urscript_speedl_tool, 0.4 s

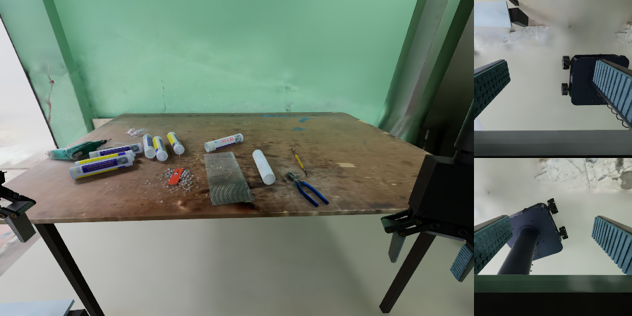R 336 350 242, -3 99 -11, 92 -1 -38, 84. L -433 304 270, 2 100 1, 100 -2 0, 84. Base. Head 0 26. Camera 443, 0 46 89, 100 1 0

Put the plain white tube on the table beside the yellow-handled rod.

speedl(in_tool([0.000, 0.000, -0.001, 0.00, 0.00, 0.00]), a=5) # right
rq_move(0) # right
speedl(in_tool([0.000, 0.000, -0.001, 0.00, 0.00, 0.00]), a=5) # left
rq_move(0) # left
set_base([0.049, -0.011, 0.068])
set_head([0.00, 0.00])
